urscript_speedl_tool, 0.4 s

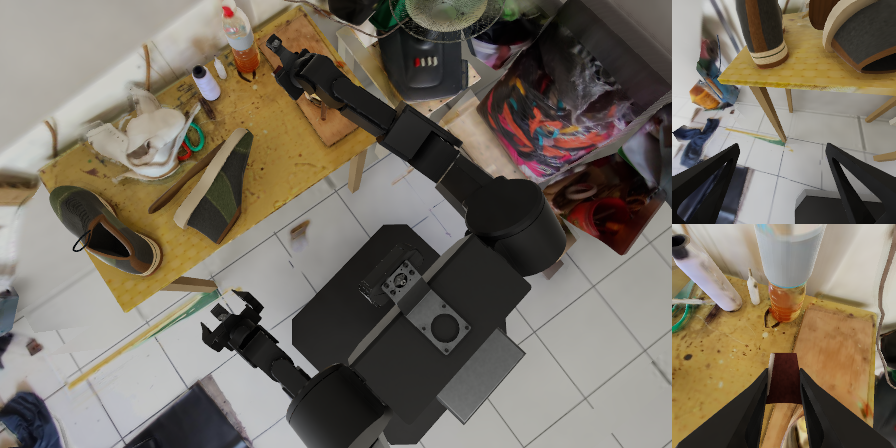R -127 1011 539, -52 76 40, 61 0 79, 35. L -278 1085 -27, -68 54 49, 65 14 75, 99. Base. Camera 1106, 0 99 16, 100 0 0

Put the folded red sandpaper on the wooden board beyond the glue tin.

speedl(in_tool([0.046, 0.099, 0.036, -0.05, -0.04, 0.05]), a=5) # right
rq_move(193) # right
speedl(in_tool([0.000, 0.000, 0.000, 0.00, 0.00, 0.00]), a=5) # left
rq_move(2) # left
set_base([0.000, 0.000, 0.000])
